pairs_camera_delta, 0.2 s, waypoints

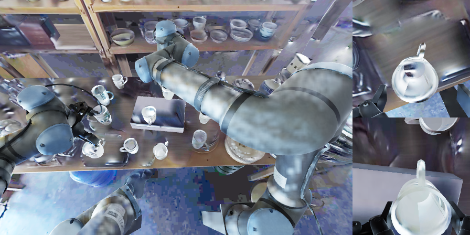R -43 -159 791, -2 54 84, 100 -2 3, 70. L -395 106 660, -3 53 85, 93 32 -17, 87. Camera 763, 2 -53 -85

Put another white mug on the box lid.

R: position x=-9 y=+7 z=-3 rotation rx=+0.6 ry=+0.0 rz=+1.1 grip=-40 | L: position x=-14 y=+12 z=+4 rotation rx=-0.5 ry=+0.6 rz=+1.0 grip=-1
